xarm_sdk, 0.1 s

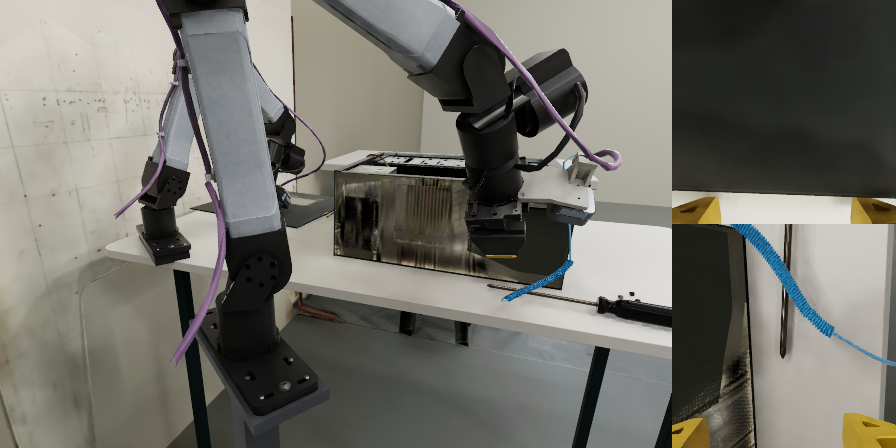R 334 -323 122, 57 11 -81, -69 -46 -55, 48. L 232 282 14, -37 -16 -91, 46 -89 -3, 46. Camera -134 -599 289, 54 78 -30, 82 -57 0
right.set_servo_cartesian([333.7, -323.0, 122.0, -145.9, -10.6, -63.4])
right.set_gripper_position(440)
left.set_servo_cartesian([232.2, 282.2, 13.9, -178.1, 23.7, 27.9])
left.set_gripper_position(424)

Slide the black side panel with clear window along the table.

right.set_servo_cartesian([321.6, -280.8, 127.8, -141.4, -9.0, -61.7])
right.set_gripper_position(447)
left.set_servo_cartesian([279.7, 294.1, 4.1, -180.1, 16.8, 30.6])
left.set_gripper_position(422)
